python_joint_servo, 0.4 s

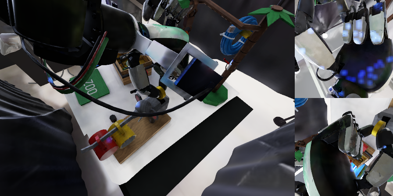R joints -4 -88 107 -120 65 2, 537 -45 138, 19 -9 -98, 9 -99 11, 9, tips 16 89 75, 16 54 78, 15 73 13, 34 72 4, 50 73 -9. L joints 51 -50 43 -14 -70 38, 373 59 211, -14 -99 -4, 88 -15 46, 46, tips 34 -111 69, 34 -38 72, 19 -73 9, 32 -72 -5, 47 -70 -19. Camera 668 -182 402, -41 33 -85, 60 80 2
right.servo_j([-0.067, -1.537, 1.870, -2.094, 1.127, 0.030])
right.gripper.move(0.009)
right.move_thumb(0.016, 0.089, 0.075)
right.move_index(0.016, 0.054, 0.078)
right.move_middle(0.015, 0.073, 0.013)
right.move_ring(0.034, 0.072, 0.004)
right.move_little(0.050, 0.073, -0.009)
left.servo_j([0.882, -0.874, 0.742, -0.237, -1.217, 0.666])
left.gripper.move(0.046)
left.move_thumb(0.034, -0.111, 0.069)
left.move_index(0.034, -0.038, 0.072)
left.move_middle(0.019, -0.073, 0.009)
left.move_ring(0.032, -0.072, -0.005)
left.move_little(0.047, -0.070, -0.019)

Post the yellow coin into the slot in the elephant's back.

right.servo_j([-0.097, -1.535, 1.868, -2.069, 1.106, 0.003])
right.gripper.move(0.000)
left.gripper.move(0.051)
